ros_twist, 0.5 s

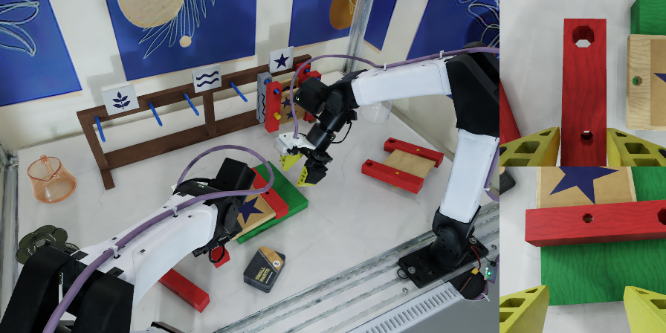R 293 -82 81, -6 57 -82, 100 8 -2, 55. L 212 166 86, 50 1 -87, 16 -98 8, 32. Camera -200 257 693, 65 -29 -70, -41 -91 0

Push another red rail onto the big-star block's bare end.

right_twist: {linear: {x: -0.002, y: 0.020, z: -0.030}, angular: {x: 0.01, y: 0.01, z: -0.01}}
right_gripper: {position: 0.055}
left_twist: {linear: {x: 0.002, y: 0.001, z: 0.001}, angular: {x: 0.00, y: -0.01, z: 0.01}}
left_gripper: {position: 0.000}
